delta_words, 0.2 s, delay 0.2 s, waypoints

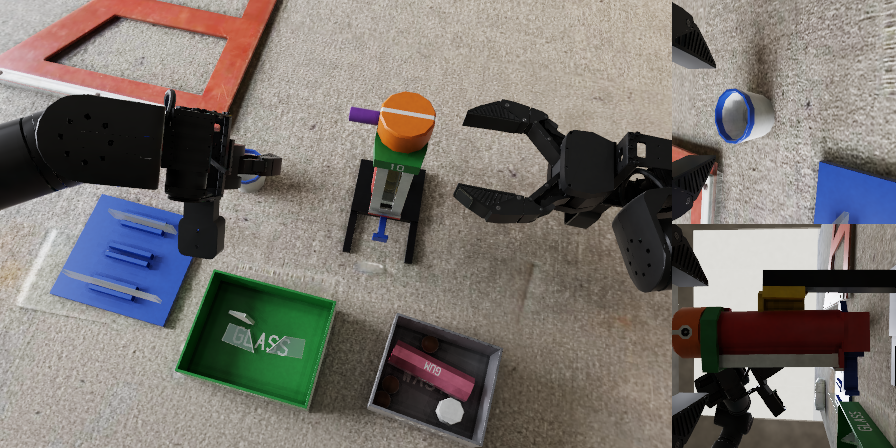R 141 524 330, -98 0 20, -20 3 -98, 95. L -143 672 412, 10 83 55, -98 0 18, 81. Camera 761, 0 91 41, 100 0 0

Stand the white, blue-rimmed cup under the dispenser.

R right 3 down 2 tipaway 0 L left 5 down 2 tipaway 0 open 1
